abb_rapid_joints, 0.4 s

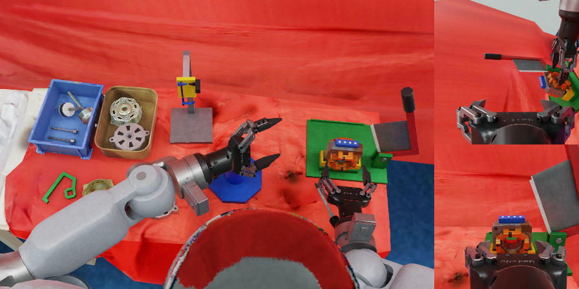R joints -38 31 -55 114 54 19 59, 482 -219 83, 96 2 -30, 1 -100 -1, 83. L joints 58 -45 11 -116 33 -5 8, 456 -54 228, 54 -84 -8, -29 -9 -95, 102. Camera -33 21 1107, 46 5 -89, 12 -99 0
T_ROB_R: MoveAbsJ [-38.2,30.9,-55.3,114.4,53.8,19.2,58.5], vmax, fine, tool0;
T_ROB_R: g_MoveTo 82.8;
T_ROB_L: MoveAbsJ [57.6,-44.7,11.1,-115.6,33.3,-5.5,7.9], vmax, fine, tool0;
T_ROB_L: g_MoveTo 101.8;

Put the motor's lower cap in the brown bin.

T_ROB_R: MoveAbsJ [-40.4,27.9,-54.7,119.5,52.1,18.1,60.3], vmax, fine, tool0;
T_ROB_R: g_MoveTo 49.9;
